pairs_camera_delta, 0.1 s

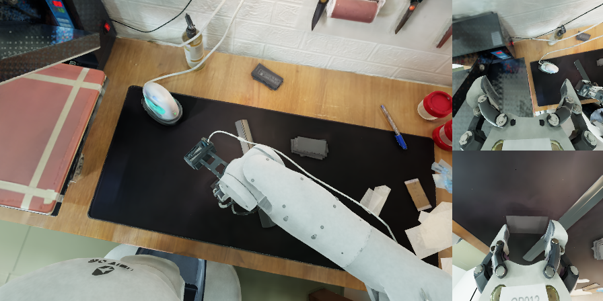R 3 80 748, -19 13 97, 68 -70 23, 74. L -315 -292 502, 19 -22 96, 94 33 -11, 126. Camera 774, 0 -31 -95

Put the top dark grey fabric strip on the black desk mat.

R: position x=-5 y=+7 z=+10 rotation rx=+0.0 ry=-0.3 rz=-0.9 grip=-2
